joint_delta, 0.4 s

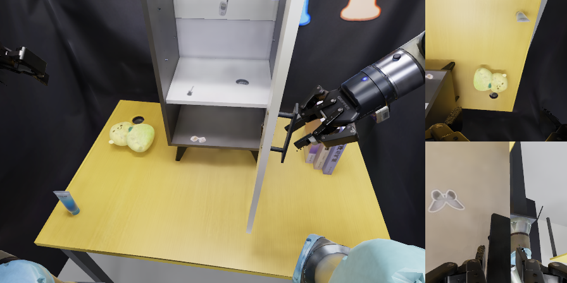R joints 62 -118 110 -43 -53 -147, 257 -160 519, -17 77 -62, -97 -25 -6, 38. L joints 72 -127 112 -103 -83 -14, 370 416 568, 47 -1 -88, 2 100 0, 88. Camera -119 -4 896, 69 2 -73, 2 -100 -1

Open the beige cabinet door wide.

R494504497506492488499 L500500500500500500501
